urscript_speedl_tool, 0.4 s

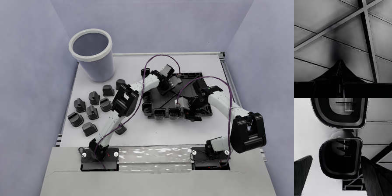R 251 877 388, -40 92 -2, -4 1 100, 86. L 113 939 560, 40 90 17, 41 -1 -91, 0. Camera 960, 0 87 49, 100 1 0

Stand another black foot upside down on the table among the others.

speedl(in_tool([0.000, -0.001, 0.000, 0.00, 0.00, 0.00]), a=5) # right
rq_move(13) # right
speedl(in_tool([-0.041, 0.010, 0.025, -0.05, -0.13, -0.02]), a=5) # left
rq_move(255) # left
